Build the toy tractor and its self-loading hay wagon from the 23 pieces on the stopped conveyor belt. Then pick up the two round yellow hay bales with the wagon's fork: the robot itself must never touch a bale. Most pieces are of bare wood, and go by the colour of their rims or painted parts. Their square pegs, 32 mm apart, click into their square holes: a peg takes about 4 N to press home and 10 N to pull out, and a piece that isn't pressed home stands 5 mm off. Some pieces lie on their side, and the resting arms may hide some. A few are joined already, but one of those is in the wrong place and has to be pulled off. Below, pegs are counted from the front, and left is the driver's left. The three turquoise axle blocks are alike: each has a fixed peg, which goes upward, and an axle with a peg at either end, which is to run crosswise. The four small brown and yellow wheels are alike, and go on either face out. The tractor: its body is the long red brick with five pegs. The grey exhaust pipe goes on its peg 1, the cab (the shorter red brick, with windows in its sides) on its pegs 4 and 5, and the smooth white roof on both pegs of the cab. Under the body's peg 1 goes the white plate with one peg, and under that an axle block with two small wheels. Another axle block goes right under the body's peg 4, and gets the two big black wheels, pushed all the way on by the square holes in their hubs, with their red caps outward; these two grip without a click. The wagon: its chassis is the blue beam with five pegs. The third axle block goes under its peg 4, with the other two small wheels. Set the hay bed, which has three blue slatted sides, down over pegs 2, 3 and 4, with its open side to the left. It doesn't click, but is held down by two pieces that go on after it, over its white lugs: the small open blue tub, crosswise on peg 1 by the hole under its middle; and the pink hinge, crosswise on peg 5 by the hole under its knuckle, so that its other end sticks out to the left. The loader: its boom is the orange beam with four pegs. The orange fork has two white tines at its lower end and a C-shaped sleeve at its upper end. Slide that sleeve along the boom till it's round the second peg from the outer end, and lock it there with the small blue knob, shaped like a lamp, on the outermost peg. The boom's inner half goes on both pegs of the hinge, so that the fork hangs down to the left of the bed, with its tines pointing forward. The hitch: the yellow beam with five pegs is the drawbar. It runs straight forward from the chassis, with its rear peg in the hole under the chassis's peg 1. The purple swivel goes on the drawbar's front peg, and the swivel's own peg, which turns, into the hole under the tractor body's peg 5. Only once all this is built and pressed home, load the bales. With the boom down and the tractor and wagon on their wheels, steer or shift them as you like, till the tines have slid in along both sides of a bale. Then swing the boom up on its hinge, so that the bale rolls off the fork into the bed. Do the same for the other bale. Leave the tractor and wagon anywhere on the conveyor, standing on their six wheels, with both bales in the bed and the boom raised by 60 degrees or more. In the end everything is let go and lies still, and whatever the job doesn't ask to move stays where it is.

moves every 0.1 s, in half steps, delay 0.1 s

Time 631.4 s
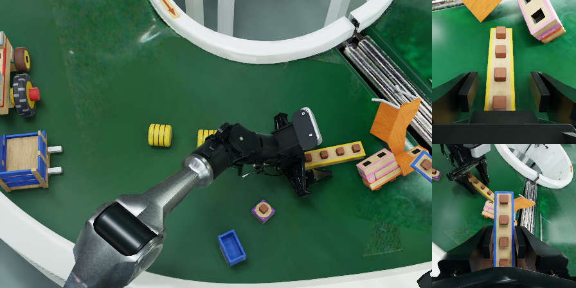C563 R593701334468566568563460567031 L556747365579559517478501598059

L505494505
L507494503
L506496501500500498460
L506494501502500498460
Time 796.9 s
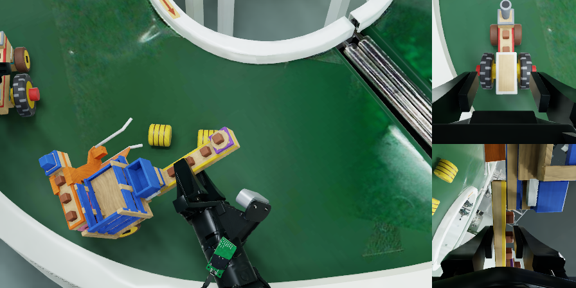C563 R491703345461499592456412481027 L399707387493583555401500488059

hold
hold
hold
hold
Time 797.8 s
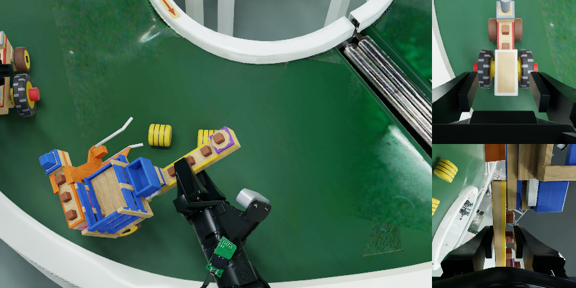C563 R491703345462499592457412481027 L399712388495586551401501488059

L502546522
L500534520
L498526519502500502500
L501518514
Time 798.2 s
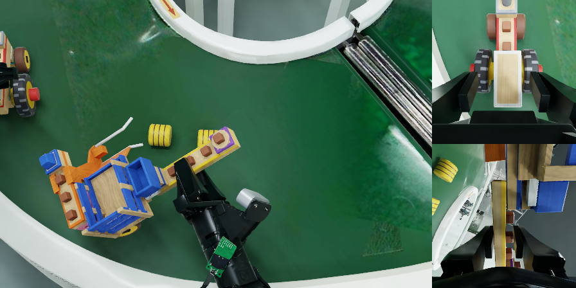C563 R491703345462499592457412481027 L398718390495587550401501488059

L502512510
L503510505
L503510505
L503510505500502502460
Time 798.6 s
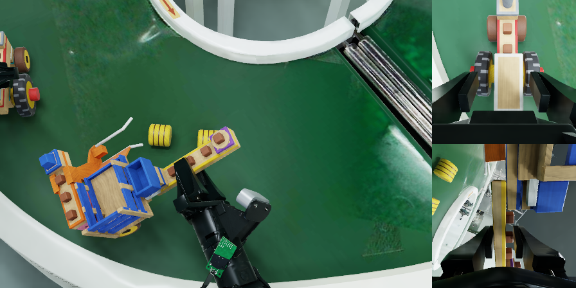C563 R491703345462499592457412481027 L398719391494586551401501487059

L503510505500502502460
L503508504500502500460
L498506502498500500470
L498506500498500500470
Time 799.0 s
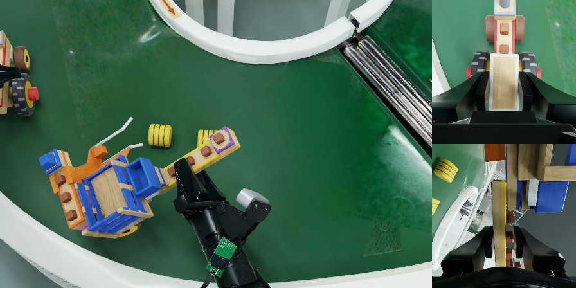C563 R491703345462499592457412481027 L399719392495586551401501488031

L498506500498500500470
L498506498
L498506498
L500506498
L500504498
L500504498
L500504498
L500504498
L500504498
L500504498
L499504496
L500504498
L500504498
L500504498
L500504498
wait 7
R498504500 L500476498502500502490
R498508502 L498452498507500503490
R498518502 L511422496513504503490
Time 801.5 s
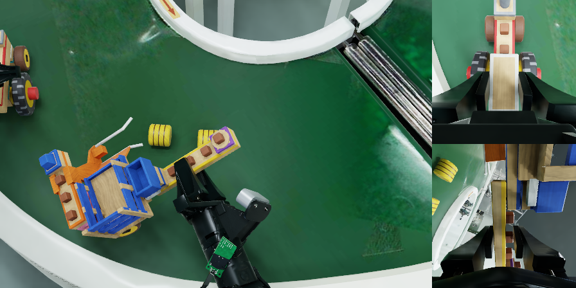C563 R491703345462499592457412481027 L399719392495586551401501488031

R498528502 L526390497519506504490
R497540505 L567380498523518503490
R495550503 L609372502527528503490
R496556503 L644374505533536501490
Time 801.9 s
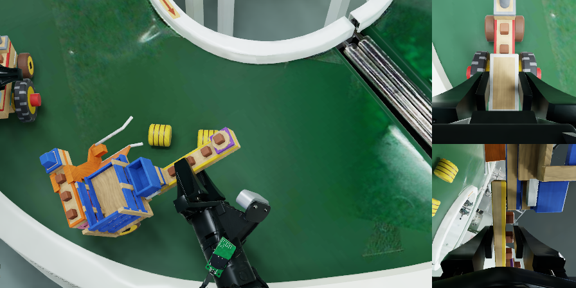C563 R491705346462498593457412481027 L403717389497588547400500492031

R496560501496498499490 L660384504534540497490
R498560500 L664398493533542493490
R498560498 L659406490535542491490
R500554498 L653398481538542488490
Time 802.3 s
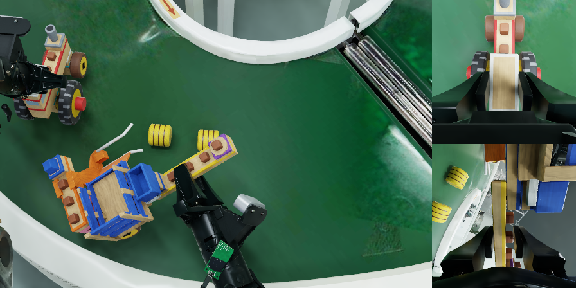C563 R490712346462499592457412481027 L427711385510587548401503515031

R502548498496498501490 L648386476542544485490
R504538497 L643368469545544481490
R504530497 L639356463547542478490
R506522499 L632346458548542476490
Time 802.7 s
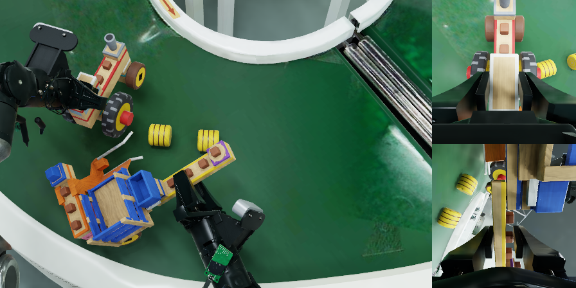C563 R490718346461500592458411482027 L449705377527583549408507539031

R506516499 L629342453548542474490
R506516499 L628344445547544472490
R506516499 L628348437545546470490
R506516499 L631358430541548469490
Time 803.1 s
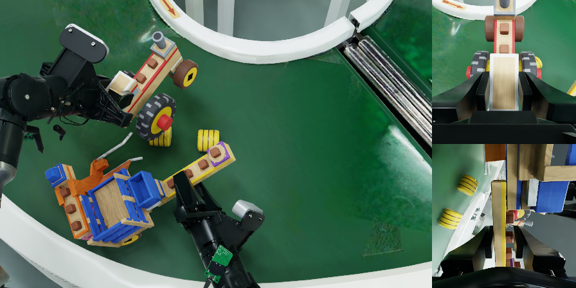C563 R490718346461500592458411482027 L468691369546573550422507562031

R506514499 L632364426538548468490
R504508499 L627382423532546469490
L623398422528544468490
L608418429525538470490
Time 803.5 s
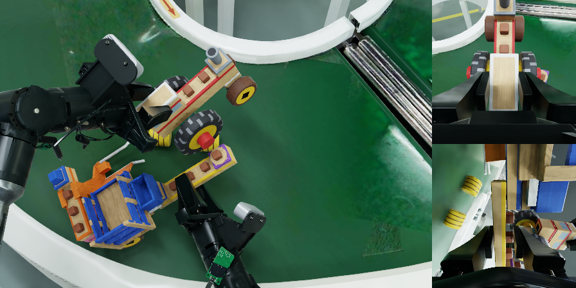C563 R491720345461501592458411483027 L485681357564564542442505581031

L598436433519534472490
R496496501 L596448431510530469490
R496494501 L597456425502530469490
R494490501 L585454427494526471490
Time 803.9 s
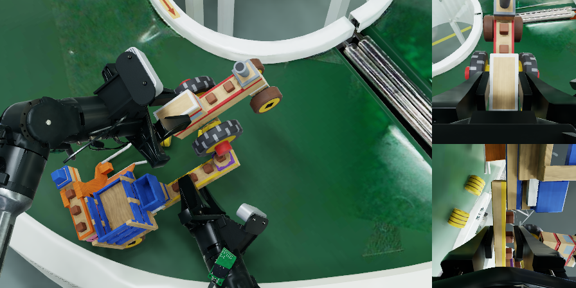C563 R492722345462502593458410485027 L492680354569559542452494588031

R492488502505498497490 L574452432490522471490
R490486500505498497490 L564450436488518472490
R492486500505498497490 L561450438486516472490
R490484500505496497490 L559448441488516472490
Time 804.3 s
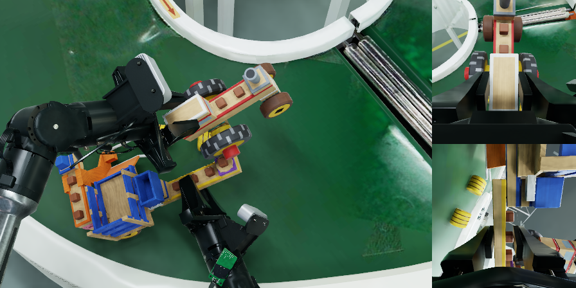C563 R492722345463502593459410485027 L495681353571557540456492589031

R490484502505498497490 L557448441488516472490
R492484502505498497490 L557448441488514472490
R492484502505498497490 L557448441486514472490
R492484502505498497490 L557448441486514472490
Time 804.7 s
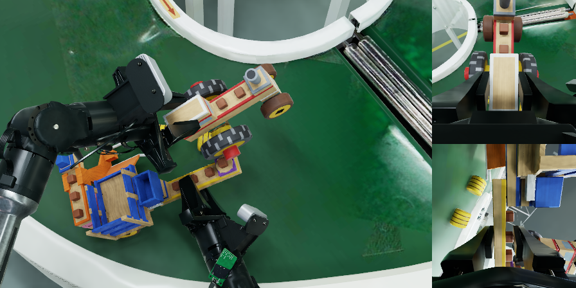C563 R492722345462502593458410485027 L495681353571557540456492590031

R492484502505498497490 L557448441486514472490
R492484500505498497490 L531472461493508485490
R492484502505498497490 L504498479500500500490
R492484502505498497490 L499486494501502496490
R495480503 L500468510500504490490
R498482502 L517440511500506480490
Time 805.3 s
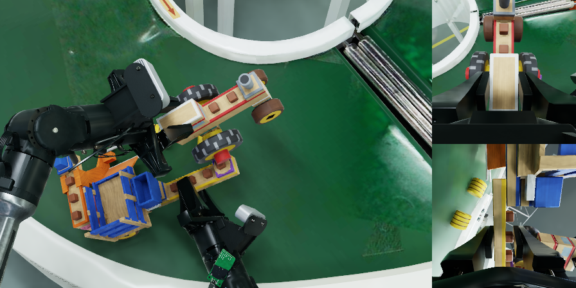C563 R491723345461503592458411485027 L492683353568561541456490589031

R501484504 L530418506503506475490
R505488503 L543412499506504472490
R504492501 L549406492508502470490
L547412488508500472490
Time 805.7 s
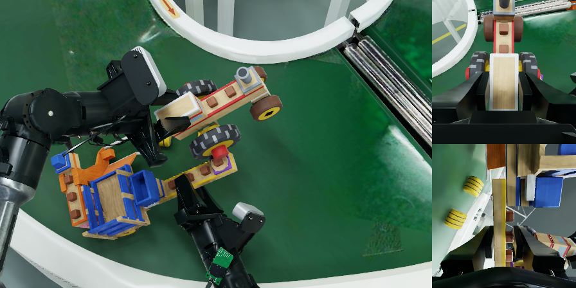C563 R490720346461501592456412482027 L492682355569562538458493590031

R502504498 L541420490509500474490
R500510498 L537426490507500474490
R500514498 L536428488507502474490
R500512498 L536428488507502474490
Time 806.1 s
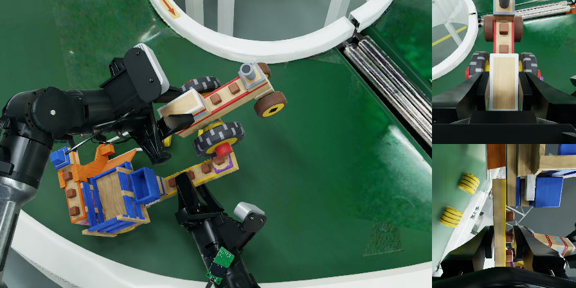C563 R491719346461499592457412481027 L493680355569561538457493590031

R500512498 L536428488509502474490
R500512498 L531434490507502476490
R500512500 L523446491504500481490
R500510498 L515462493503500485490
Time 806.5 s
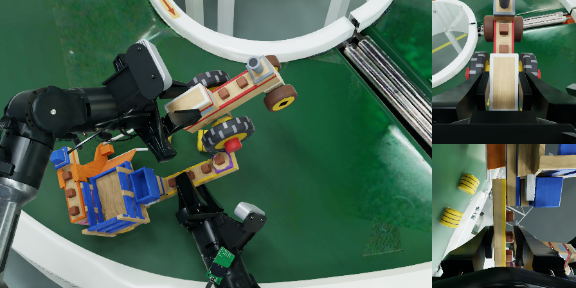C563 R491719346461499592458411481027 L497675355573556538457494590031

R500508500 L504478499505500493490
R500506500 L495492505
R500506500 L492500510
R500504500 L492500510
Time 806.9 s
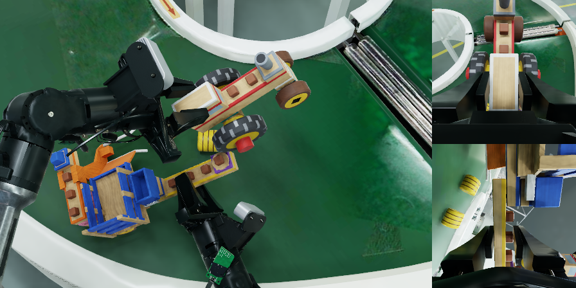C563 R490719346461500592458411482027 L499671353577552538458496591031

R500504500 L494500509
L495502507
L497502505
L498502502
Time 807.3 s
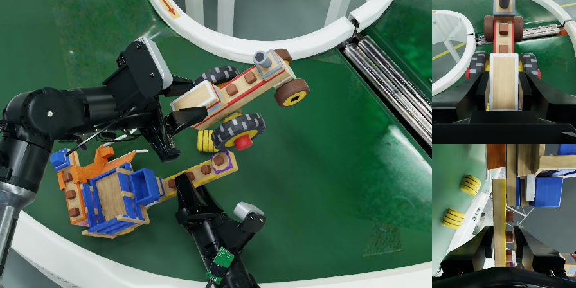C563 R490720346461500592458411482027 L498671353576552539458494591031

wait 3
R500500500498496500490 L506502491496500501490
R498500500496494499490 L514504481492500500490
R496500503493490497490 L519512476487502499490
R497496505491486498490 L526520468485504497490
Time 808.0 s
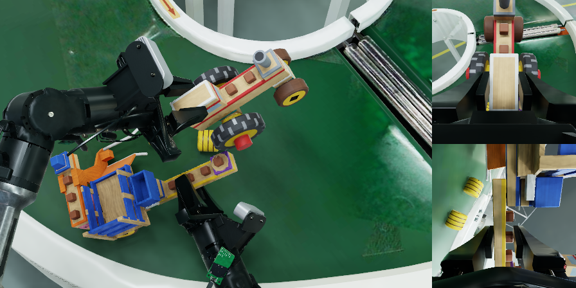C563 R490721345460503591457411483027 L499671353576552539457496590031

R499490504494486499490 L521534473485506497490
R499488504494488499490 L515542483485508495490
R500490502496494501490 L510538490489506496490
R500492502 L507532494493504497490
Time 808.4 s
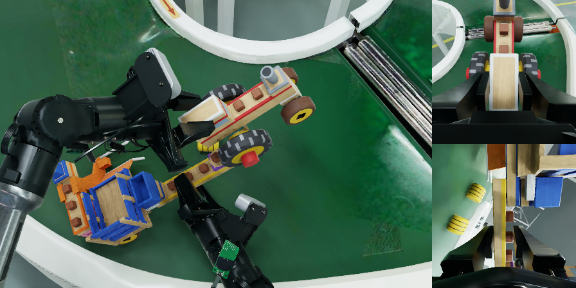C563 R490722346453507588457411485027 L501676349577554533460502591031

R502490502 L505528495
R502490502 L505524493
R504490501 L505516493
R504490501 L504506491
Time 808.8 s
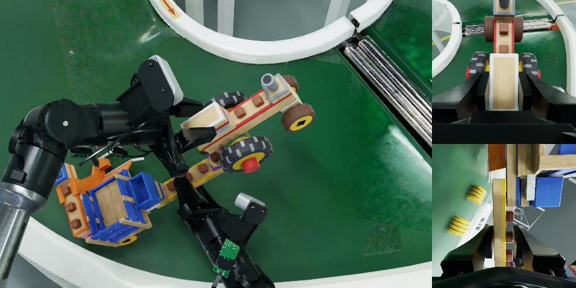C563 R489722346453508588457411485027 L502681350577555532460503591031

R502492502 L504500489
R502496502 L504500489
L504500489
L504500489
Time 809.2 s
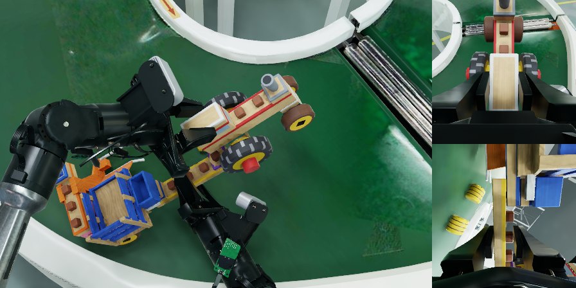C563 R490721346453508588457411485027 L502681350578554532460503591031

L504500489
L502502491
L500502492
L501504494
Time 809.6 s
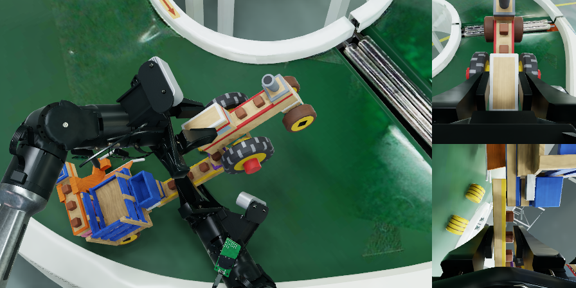C563 R490721346453508588458411485027 L502681349578554532460504592031

L501502496
hold
hold
hold
